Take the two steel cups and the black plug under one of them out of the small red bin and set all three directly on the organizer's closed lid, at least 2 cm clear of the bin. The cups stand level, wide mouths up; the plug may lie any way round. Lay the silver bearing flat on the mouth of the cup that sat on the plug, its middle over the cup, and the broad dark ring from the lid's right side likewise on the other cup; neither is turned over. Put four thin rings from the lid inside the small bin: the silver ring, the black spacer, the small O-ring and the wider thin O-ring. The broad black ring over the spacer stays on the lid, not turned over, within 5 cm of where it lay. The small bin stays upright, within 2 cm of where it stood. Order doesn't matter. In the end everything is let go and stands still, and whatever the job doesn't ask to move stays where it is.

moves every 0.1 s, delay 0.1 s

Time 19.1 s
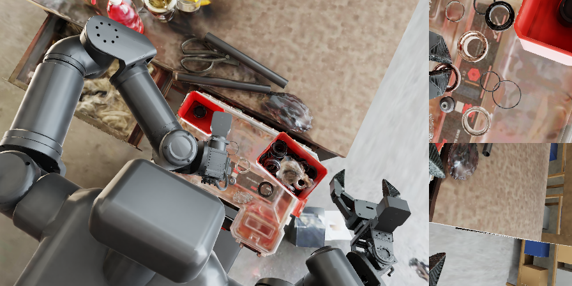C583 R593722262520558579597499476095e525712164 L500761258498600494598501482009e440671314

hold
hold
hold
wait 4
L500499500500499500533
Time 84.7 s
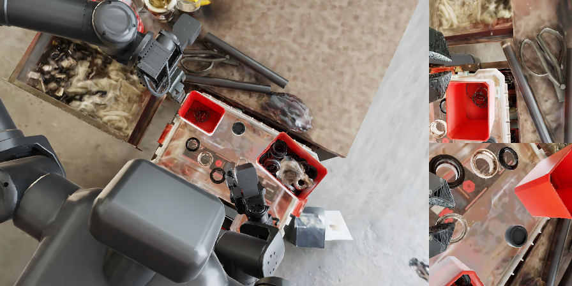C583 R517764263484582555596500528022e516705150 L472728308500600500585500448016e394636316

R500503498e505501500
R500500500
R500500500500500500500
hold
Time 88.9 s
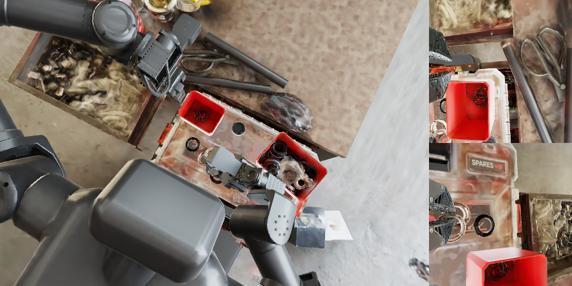C583 R497756268449582528549500587008e549709172 L472728308500600500585500448016e394636316

hold
R495501497
R491503495
R490504494
R491503495
R492502496
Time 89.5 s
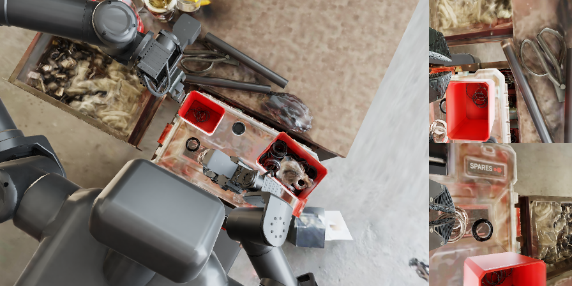C583 R494756267450582528548500587008e548709171 L472728308500600500585500448016e394636316

R493502497
R495501498
R497503499
R498505499
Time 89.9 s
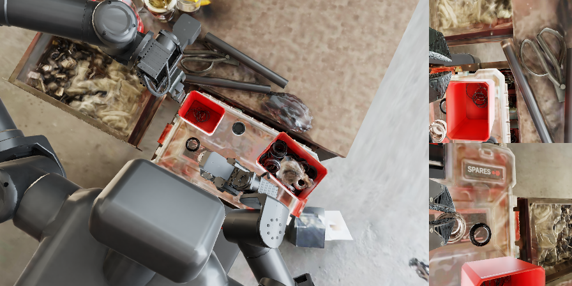C583 R493757266450582528548500588008e547710170 L472728308500600500585500448016e394636316

R498506499
R499504499
R500502500
hold
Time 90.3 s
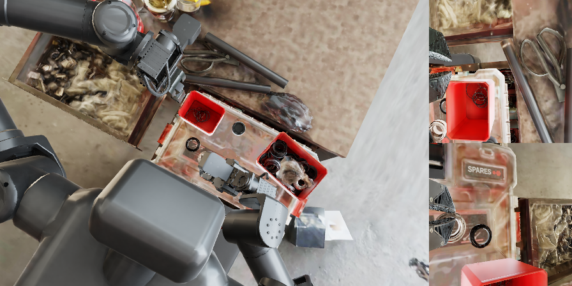C583 R492758265449582528548500588008e546709170 L472728308500600500585500448016e394636316

hold
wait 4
R499500500500501500517
R499499500500501500517
R500482499500500500514
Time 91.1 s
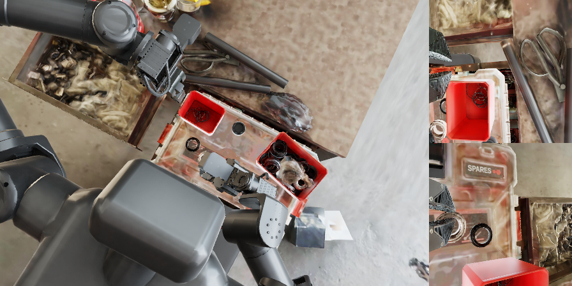C583 R492759266450582528549500587014e546710170 L472728308500600500585500448016e394636316

R501466499500500500506
R509454498504499504500
R517450494507499509500
R517472494504501505500
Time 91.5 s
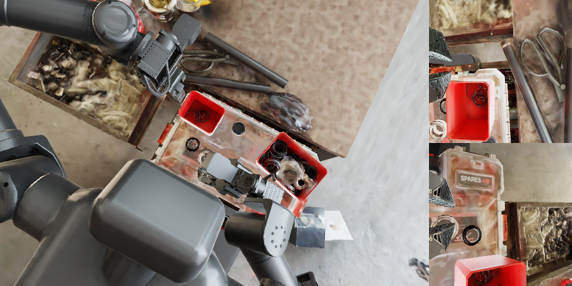C583 R493744264444578530548501588024e549709170 L472728308500600500585500448016e394636316

R509494496
R501501498
hold
hold
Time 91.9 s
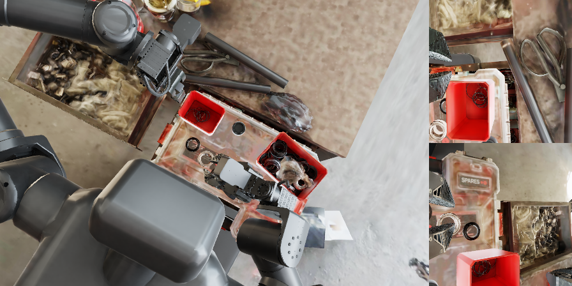C583 R496740263443576532548500587024e550707166 L472728308500600500585500448016e394636316

hold
hold
hold
hold
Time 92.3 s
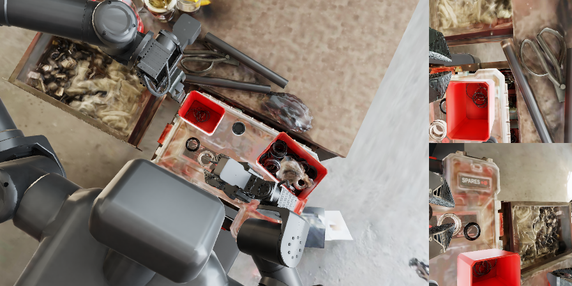C583 R496740263443576532548500587024e550707166 L472728308500600500585500448016e394636316

hold
hold
hold
hold
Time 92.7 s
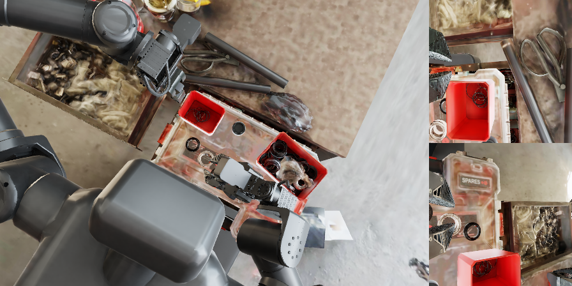C583 R496740263443576532549500587024e550707166 L472728308500600500585500448016e394636316

hold
hold
hold
hold
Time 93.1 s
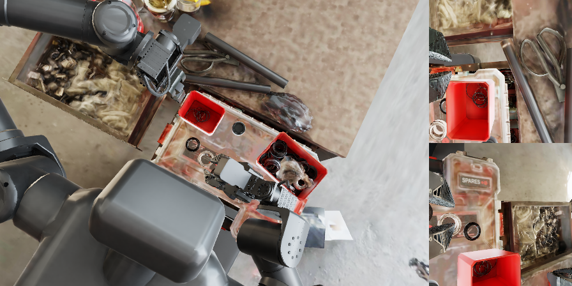C583 R496740263443576532549500587024e550707166 L472728308500600500585500448016e394636316

done
